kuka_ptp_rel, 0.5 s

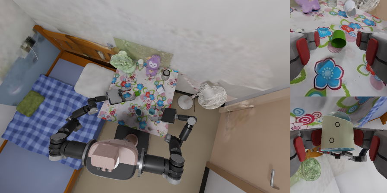R joints -69 86 -75 92 68 -111 -51, 370 -179 90, 4 90 -43, -90 22 38, 44. L joints -111 -77 143 -101 -31 45 -1, 537 29 83, 42 -73 -54, -84 -54 8, 98. Camera 222 -163 1338, 24 4 -97, 17 -99 0

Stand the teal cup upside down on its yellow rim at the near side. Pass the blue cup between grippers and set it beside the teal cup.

R: PTP_REL {A1 -9.20, A2 -0.47, A3 0.42, A4 7.78, A5 -1.54, A6 2.27, A7 -22.09}
R: GRIP(2.1)
L: GRIP(96.6)
